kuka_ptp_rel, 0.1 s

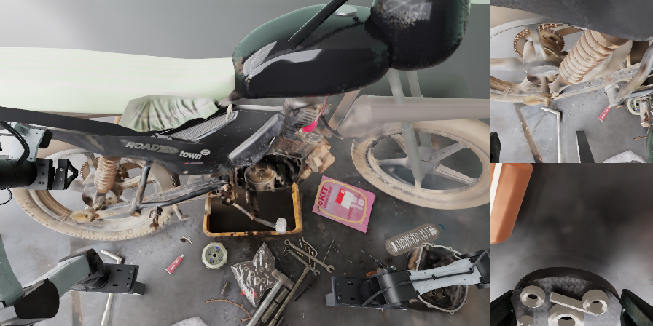R joints -77 182 55 33 0 -32, 40 -568 35, -1 6 -100, -71 -70 -4, 70. L joints 22 63 91 -91 11 20, 195 444 706, 48 -1 -88, -1 -100 1, 98. Camera -93 -13 1325, 48 0 -88, 5 -100 2

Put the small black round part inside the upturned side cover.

R: PTP_REL {A1 -0.07, A2 -5.27, A3 0.84, A4 -5.59, A5 -0.12, A6 7.77}
R: GRIP(30.1)
